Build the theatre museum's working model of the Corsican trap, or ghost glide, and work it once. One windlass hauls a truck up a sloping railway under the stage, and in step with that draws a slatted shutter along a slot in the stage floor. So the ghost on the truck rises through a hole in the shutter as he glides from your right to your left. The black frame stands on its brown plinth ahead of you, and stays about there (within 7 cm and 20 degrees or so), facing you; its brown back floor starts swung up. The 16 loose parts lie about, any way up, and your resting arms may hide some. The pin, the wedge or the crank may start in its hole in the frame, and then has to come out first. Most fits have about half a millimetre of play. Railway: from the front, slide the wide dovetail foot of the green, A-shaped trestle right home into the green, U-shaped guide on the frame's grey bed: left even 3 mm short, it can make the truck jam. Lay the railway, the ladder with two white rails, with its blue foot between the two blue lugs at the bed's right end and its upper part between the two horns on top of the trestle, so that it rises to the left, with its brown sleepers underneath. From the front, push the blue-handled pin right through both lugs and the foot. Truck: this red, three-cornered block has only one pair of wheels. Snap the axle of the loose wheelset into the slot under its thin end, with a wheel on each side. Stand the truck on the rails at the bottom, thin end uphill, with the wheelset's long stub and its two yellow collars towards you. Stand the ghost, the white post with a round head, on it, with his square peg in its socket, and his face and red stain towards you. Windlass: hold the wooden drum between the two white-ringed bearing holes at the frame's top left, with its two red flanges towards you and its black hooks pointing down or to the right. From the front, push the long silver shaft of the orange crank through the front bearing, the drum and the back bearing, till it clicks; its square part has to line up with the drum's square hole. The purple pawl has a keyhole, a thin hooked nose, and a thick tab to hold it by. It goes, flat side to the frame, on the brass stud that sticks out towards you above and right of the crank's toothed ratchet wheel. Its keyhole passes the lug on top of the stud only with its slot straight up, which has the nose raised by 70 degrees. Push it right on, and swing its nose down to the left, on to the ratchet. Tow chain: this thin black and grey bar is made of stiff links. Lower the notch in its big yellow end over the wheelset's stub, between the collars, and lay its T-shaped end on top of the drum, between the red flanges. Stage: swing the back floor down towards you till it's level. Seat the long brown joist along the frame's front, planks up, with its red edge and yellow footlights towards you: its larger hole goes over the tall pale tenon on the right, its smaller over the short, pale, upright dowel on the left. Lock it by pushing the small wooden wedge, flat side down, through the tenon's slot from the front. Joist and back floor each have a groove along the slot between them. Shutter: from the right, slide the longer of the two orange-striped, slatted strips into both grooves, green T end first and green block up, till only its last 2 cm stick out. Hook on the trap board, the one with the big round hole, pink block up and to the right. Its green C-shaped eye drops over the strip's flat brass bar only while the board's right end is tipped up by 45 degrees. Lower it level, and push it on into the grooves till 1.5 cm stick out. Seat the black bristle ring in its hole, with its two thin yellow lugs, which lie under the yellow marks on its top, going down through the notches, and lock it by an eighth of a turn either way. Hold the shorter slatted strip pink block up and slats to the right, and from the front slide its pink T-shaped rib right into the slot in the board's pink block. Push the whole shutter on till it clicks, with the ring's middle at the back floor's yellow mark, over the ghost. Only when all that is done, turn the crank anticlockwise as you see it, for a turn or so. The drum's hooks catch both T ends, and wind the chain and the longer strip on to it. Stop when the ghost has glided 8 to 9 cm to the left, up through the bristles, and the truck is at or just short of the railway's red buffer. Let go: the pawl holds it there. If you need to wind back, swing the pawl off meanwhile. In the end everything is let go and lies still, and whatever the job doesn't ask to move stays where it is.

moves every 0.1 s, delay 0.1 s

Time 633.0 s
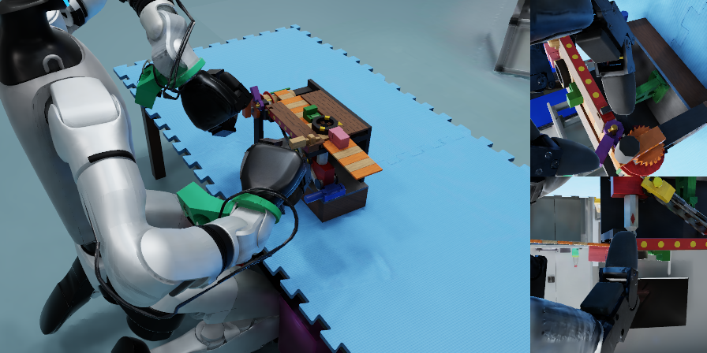C538 R509627408535571561501434575051e475598340 L490615452544533584477414546034e450565472

L498503502
L499503502
L499502501
hold
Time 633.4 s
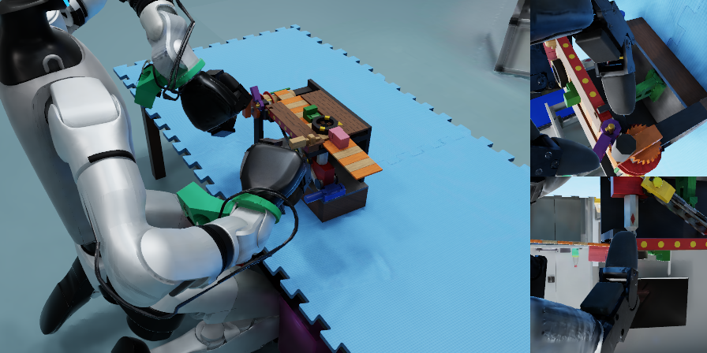C538 R509627408535571561501434575051e475598340 L490616453543532584478413545034e449565472

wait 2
L502502505
L504503508500499500500
L504503508
L504503507
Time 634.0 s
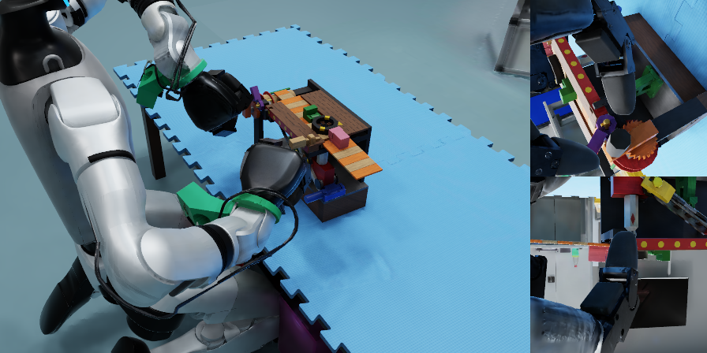C538 R509627408535571561501434575051e475598340 L490617454542532585478413544034e449566473

L503502507
L503502506
L503502506
L503502506
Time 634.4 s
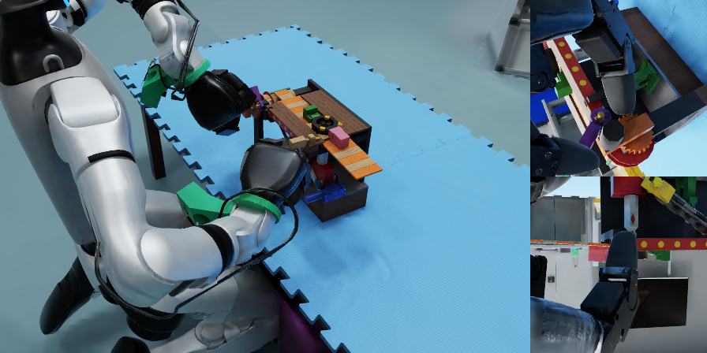C538 R509627408535571561501434575051e475598340 L491618456542532585478413544034e449566473

L503501506500500499488
L502501505500500499488
L502501504500500500491
L502500503
